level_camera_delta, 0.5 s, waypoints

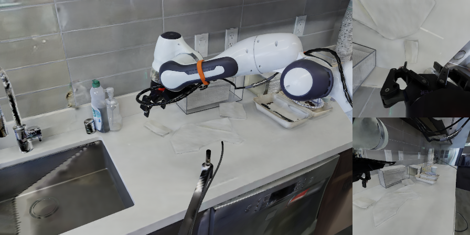R -87 677 1069, -20 97 14, -68 -3 -73, 88. Camera 777, 0 55 84, 100 0 0

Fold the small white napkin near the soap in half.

R500499499499501502500
